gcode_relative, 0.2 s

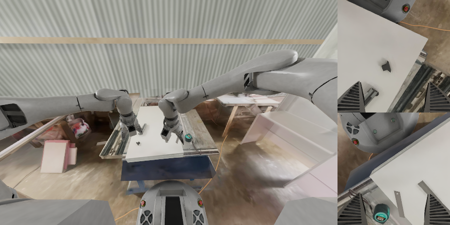R 342 -20 156, 23 -13 -96, 50 87 0, 119. L 371 279 156, 22 13 -97, -50 87 0, 119. Base. Camera -114 24 674, 84 0 -55, 0 -100 0

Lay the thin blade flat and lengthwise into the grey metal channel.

T1 G91 G1 X0.0 Y0.0 Z0.0 A0.0 B0.0 C0.0 S119.1
T2 G91 G1 X0.0 Y0.0 Z0.0 A0.0 B0.0 C0.0 S118.7
M100 (base) 9.8 0.2 -0.2
